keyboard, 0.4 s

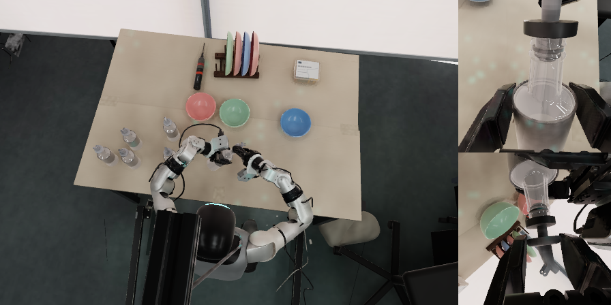R 40 1178 374, -57 50 65, -69 -72 -5, 32. L 0 1241 366, 77 63 -8, 6 -20 -98, 53. Camera 1367, 0 96 29, 100 0 0

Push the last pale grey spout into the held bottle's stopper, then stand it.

R> a5 f7 s2 x11 L> x10
